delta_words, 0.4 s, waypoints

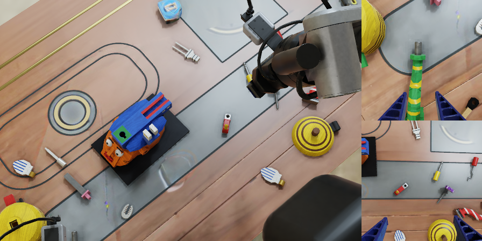R 169 898 429, -22 90 38, 75 -9 65, 76. L -229 1093 80, -8 91 41, 99 2 16, 35. Camera 1201, 0 94 34, 100 0 0

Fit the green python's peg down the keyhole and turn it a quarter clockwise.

R tipaway 0 close 1 L left 7 down 19 near 10 cw 2 close 1
